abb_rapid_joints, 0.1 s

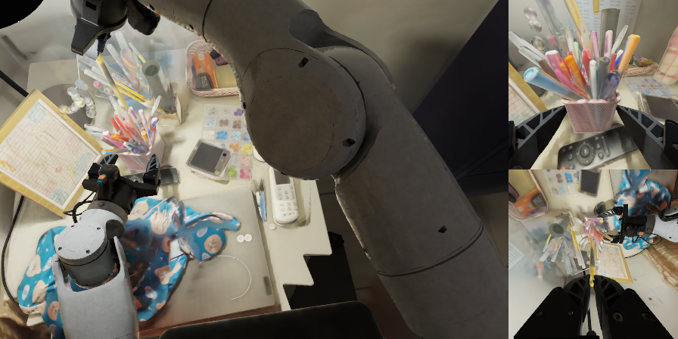R joints 21 -112 -45 -21 -88 -53 -70, 513 207 342, 2 41 -91, -94 33 12, 6. L joints 109 -91 -103 -111 8 23 -28, 448 220 70, 89 -20 -42, -23 -97 0, 75. Camera 82 5 827, 37 -5 -93, -13 -99 0
T_ROB_R: MoveAbsJ [20.7,-112.5,-44.8,-21.0,-87.9,-52.9,-69.8], vmax, fine, tool0;
T_ROB_R: g_MoveTo 6.1;
T_ROB_L: MoveAbsJ [108.9,-90.8,-102.6,-111.0,8.4,23.1,-28.4], vmax, fine, tool0;
T_ROB_L: g_MoveTo 75.0;

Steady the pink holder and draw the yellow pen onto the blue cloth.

T_ROB_R: MoveAbsJ [21.0,-112.3,-44.4,-21.7,-87.4,-53.1,-69.1], vmax, fine, tool0;
T_ROB_R: g_MoveTo 0.0;
T_ROB_L: g_MoveTo 73.4;
